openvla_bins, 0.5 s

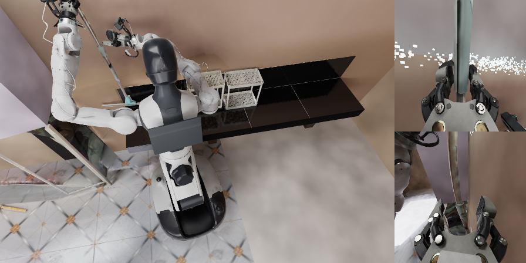R -513 -520 1188, -99 -6 -13, -3 -80 60, 80. L -595 -658 994, 1 -100 3, 98 1 -21, 32. Camera 1480, -1 -54 -84

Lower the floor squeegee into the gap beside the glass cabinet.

200 137 153 133 112 138 170 104 178 95 117 97 86 0
